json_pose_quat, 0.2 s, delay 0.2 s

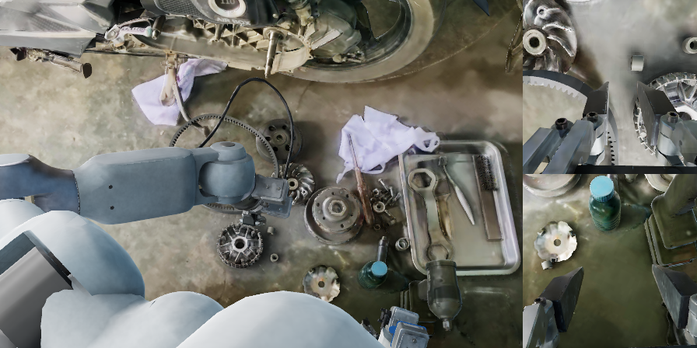R 290 -54 175, 41 22 -88, 47 -88 0, 60. L 316 266 72, 18 -15 -97, -85 -52 -7, 24. Camera 74 48 1208, 25 24 -94, 69 -73 0
{"right": {"position": [0.290, -0.054, 0.175], "rotation": [0.059, -0.941, -0.237, -0.234], "gripper": 0.060}, "left": {"position": [0.316, 0.266, 0.072], "rotation": [0.021, 0.865, -0.488, 0.113], "gripper": 0.024}}

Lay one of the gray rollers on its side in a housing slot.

{"left": {"position": [0.313, 0.251, 0.057], "rotation": [0.038, 0.857, -0.506, 0.087], "gripper": 0.023}}
